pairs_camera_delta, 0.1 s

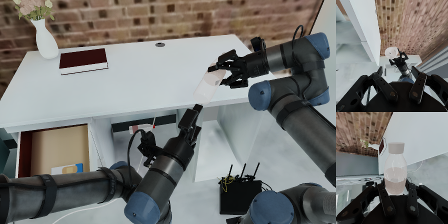R 155 -120 788, -84 19 51, 50 64 59, 59. L 89 12 668, 48 -67 57, -6 -67 -74, 87. Camera 603, 0 -75 -66

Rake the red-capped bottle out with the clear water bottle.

R: position x=-1 y=+40 z=-43 rotation rx=-8.5 ry=-4.6 rz=+2.0 grip=-40 | L: position x=+0 y=+0 z=+0
